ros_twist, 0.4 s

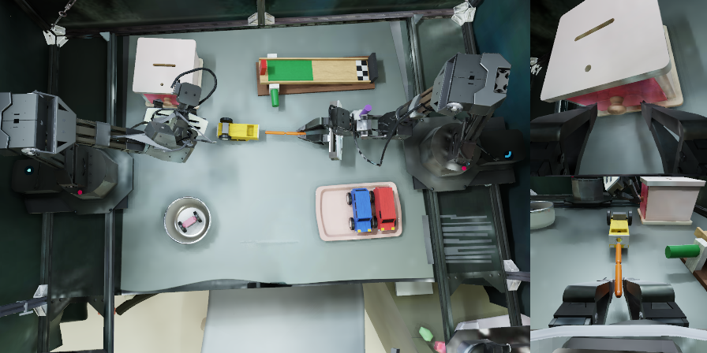R 77 -90 37, 10 94 -34, 100 -10 1, 7. L 167 251 74, 75 25 -61, -11 -87 -48, 48. Camera -213 25 1029, 18 -1 -98, -6 -100 0

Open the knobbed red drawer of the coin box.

right_twist: {linear: {x: 0.000, y: 0.000, z: 0.000}, angular: {x: 0.00, y: 0.00, z: 0.00}}
right_gripper: {position: 0.000}
left_twist: {linear: {x: 0.009, y: 0.017, z: -0.026}, angular: {x: 0.02, y: 0.06, z: 0.05}}
left_gripper: {position: 0.049}
